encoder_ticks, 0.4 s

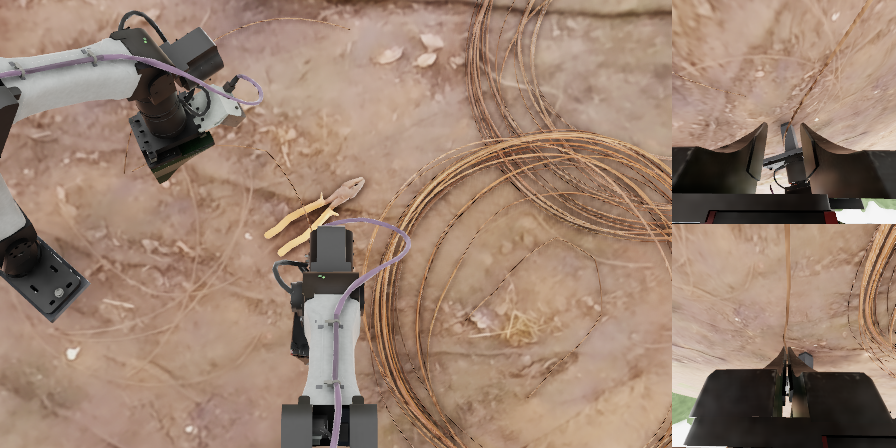R joints 41 100 59 -48 -10 5, 172 -119 344, -12 13 -98, 58 -80 -17, 0. L joints -10 100 62 -55 9 14, 242 246 357, -8 -15 -99, -40 -90 17, 46. Camera 68 -258 1570, 22 19 -96, 65 -76 0
2510,3190,2715,1498,1933,2100,0,1929,3190,2751,1427,2155,2205,46

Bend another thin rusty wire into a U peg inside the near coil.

2510,3190,2715,1498,1933,2100,0,1930,3179,2767,1403,2154,2218,30
